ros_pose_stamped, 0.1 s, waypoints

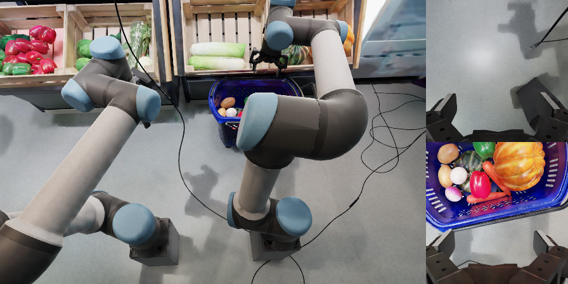R 557 -238 613, 1 1 -100, -29 -96 -1, 85. L 331 252 619, 0 0 -100, -65 -76 0, 85. Camera -200 4 1271, 54 -1 -84, -4 -100 -1
right_pose: {position: {x: 0.5573, y: -0.2376, z: 0.6132}, orientation: {x: -0.989, y: 0.145, z: -0.005, w: 0.005}}
right_gripper: {position: 0.0849}
left_pose: {position: {x: 0.3308, y: 0.2517, z: 0.6191}, orientation: {x: 0.938, y: -0.348, z: 0.003, w: 0.001}}
left_gripper: {position: 0.0850}

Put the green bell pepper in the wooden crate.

right_pose: {position: {x: 0.6748, y: -0.2315, z: 0.6056}, orientation: {x: -0.999, y: 0.032, z: 0.000, w: 0.000}}
left_pose: {position: {x: 0.3308, y: 0.2517, z: 0.6190}, orientation: {x: 0.938, y: -0.348, z: 0.003, w: 0.001}}
